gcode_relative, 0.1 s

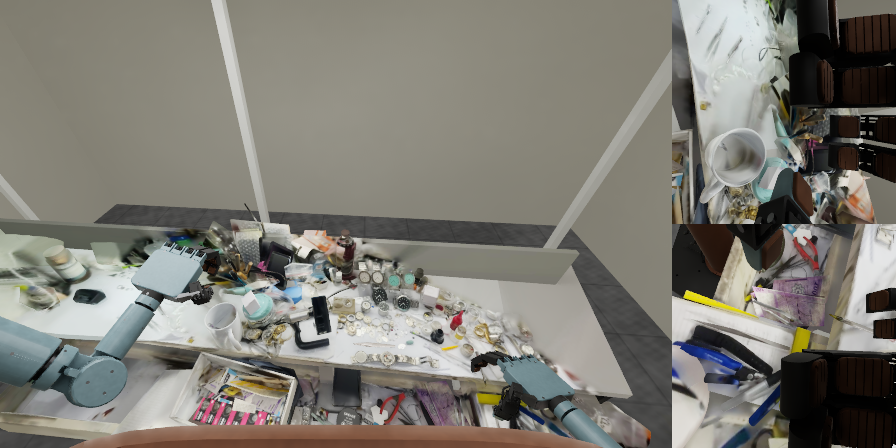R 327 -393 21, -28 21 -94, -92 20 32, 103, tips -76 -56 119, -103 -169 115, -83 -188 108, -14 -81 61, 5 -92 52. L 508 327 250, 25 3 -97, 96 11 25, 34, tips -72 78 104, -74 120 110, -52 134 110, -12 83 61, 8 92 53. Base. Camera 57 0 794, 78 1 -63, 1 -100 -1

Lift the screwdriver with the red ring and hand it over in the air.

T1 G91 G1 X-1.7 Y0.2 Z-0.2 A0.0 B0.0 C0.0 S101.5
T2 G91 G1 X0.0 Y0.0 Z0.0 A0.0 B0.0 C0.0 S36.4
